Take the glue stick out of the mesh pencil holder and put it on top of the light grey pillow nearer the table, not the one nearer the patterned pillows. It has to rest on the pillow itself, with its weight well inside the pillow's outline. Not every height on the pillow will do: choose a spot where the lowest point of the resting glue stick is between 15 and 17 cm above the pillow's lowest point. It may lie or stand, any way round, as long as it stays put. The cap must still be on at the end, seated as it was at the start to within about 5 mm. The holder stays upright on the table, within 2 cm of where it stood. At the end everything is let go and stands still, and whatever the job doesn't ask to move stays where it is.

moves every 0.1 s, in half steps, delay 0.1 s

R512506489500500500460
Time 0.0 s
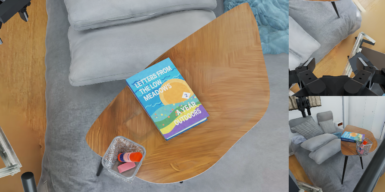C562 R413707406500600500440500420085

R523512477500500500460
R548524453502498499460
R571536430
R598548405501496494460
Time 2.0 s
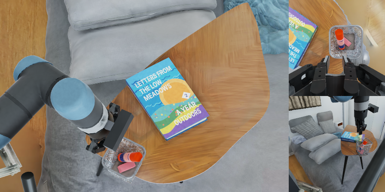C562 R482739341520597510455518412028

R538524463
R520514479
R508510490
R503506493
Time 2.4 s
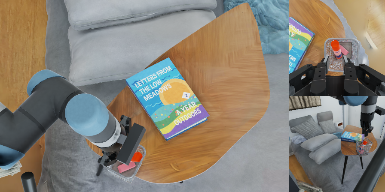C562 R486741337521597510456518412028

R501506497
R499504498
hold
hold
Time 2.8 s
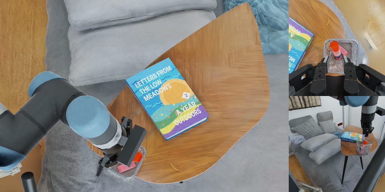C562 R487742336520597510455519412028

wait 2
R507516500
R514530500500502500500
R524552500
R533568502500504500500
R534578504
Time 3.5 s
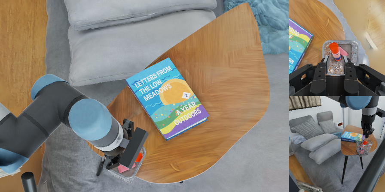C562 R488745336521597510455519413028

R532582505
R524572508
R516560509
R508544509
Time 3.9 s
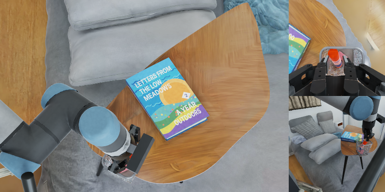C562 R492755336521597510454519413028

R504530507
R498520501
R494512494497500502500
R491510489
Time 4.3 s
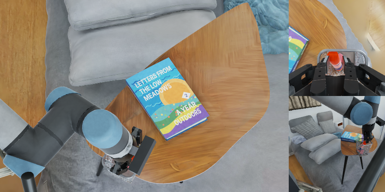C562 R493757336521597510454519413028

R486508483493500504500
R485508481493500504500
R484508480492500506500
R487494485494500506500
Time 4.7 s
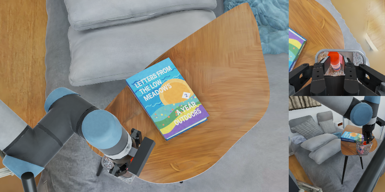C562 R492758334520598508454516413028

R491482489
R494478502498500504508
R498476511498500501508
R499480513500500500508
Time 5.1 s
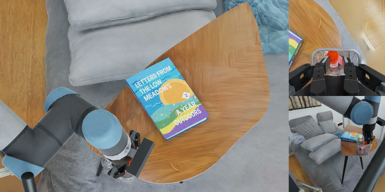C562 R491757333518598506454514413028

R501484512500500500508
R499488510
R500492507
R500494507
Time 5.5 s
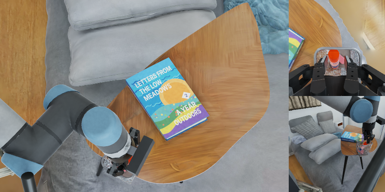C562 R490756334518598506454514413036

R501494504
R501494504
R499496503
hold
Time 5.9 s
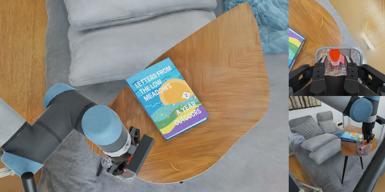C562 R491755334518598506454514413036

hold
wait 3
R498506501502492496500
R499512503506484494500
R501520504506486494500
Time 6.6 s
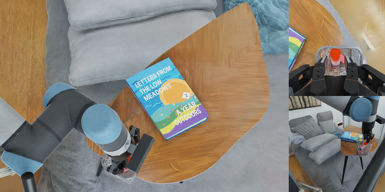C562 R490755335519598506454514412036

R504524502504488495500
R506532501503492498500
R506538501
R506538501
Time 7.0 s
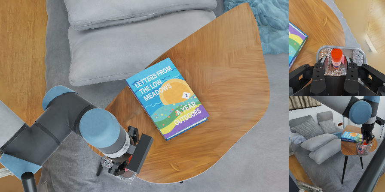C562 R491757335520597509460517410036

R506536501
R506530501
R506526501
R504520502
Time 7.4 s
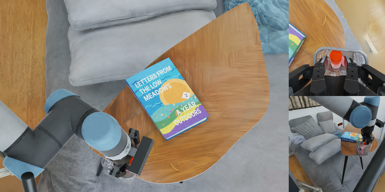C562 R491761335520597509460517410036

R503516501
R501512502
R501508502
R501508502
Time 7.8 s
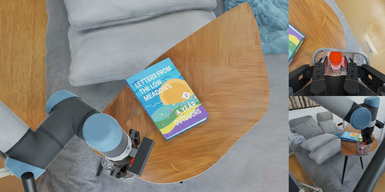C562 R492762336520597509460517410036

R501506502
R501504502500500500464
R500502500500500500464
R500500500500500500464
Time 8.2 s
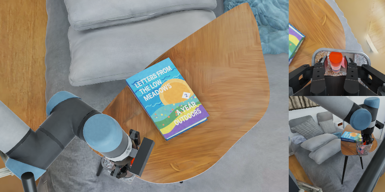C562 R492763336520597510460517410036

hold
R500500500500500500474
R500500500500500500474
R500500500500500500474
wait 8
R500482500
R498464501
R498424501
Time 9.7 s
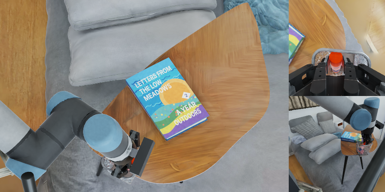C562 R492762336520597510460517410027

R499384498
R499346498
R501318497
R501324497
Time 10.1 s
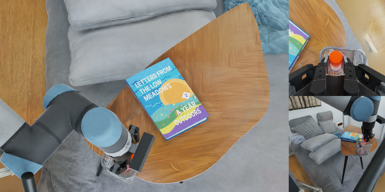C562 R491749336520598510460517410027

R501336497
R500380500
R500418500
R499450498
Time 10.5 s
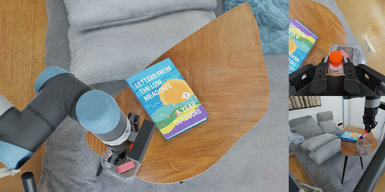C562 R491734336520598510460517410027

R501470497
R501480497
R501486497
R502492499
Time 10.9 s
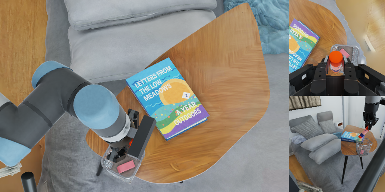C562 R491729336520598510460517410027

R500496500
hold
hold
R500504500
